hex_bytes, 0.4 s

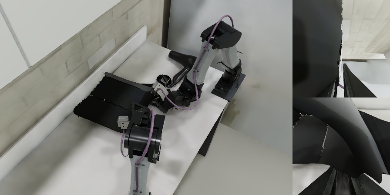R 31 958 750, -75 54 39, 46 0 89, 19. L -48 838 636, -42 4 91, -1 -100 4, 10. Camera 974, 0 78 63, 100 0 0

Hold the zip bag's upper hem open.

7FD7F37F87F680680D98B7FE80B8007FE7FB7FFF5D
